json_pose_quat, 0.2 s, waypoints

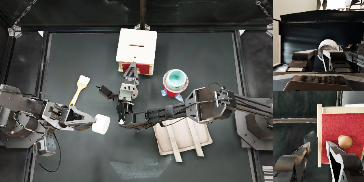R 198 29 107, 99 -10 -1, -1 1 -100, 30. L -65 125 329, -28 -91 31, -7 -30 -95, 7. Camera -202 0 959, 33 2 -94, 1 -100 -2
{"right": {"position": [0.198, 0.029, 0.107], "rotation": [0.474, -0.474, 0.530, -0.519], "gripper": 0.030}, "left": {"position": [-0.065, 0.125, 0.329], "rotation": [0.112, -0.094, -0.579, 0.802], "gripper": 0.007}}

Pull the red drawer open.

{"right": {"position": [0.211, 0.025, 0.103], "rotation": [0.472, -0.476, 0.525, -0.525]}, "left": {"position": [-0.065, 0.125, 0.330], "rotation": [0.113, -0.092, -0.578, 0.803], "gripper": 0.000}}
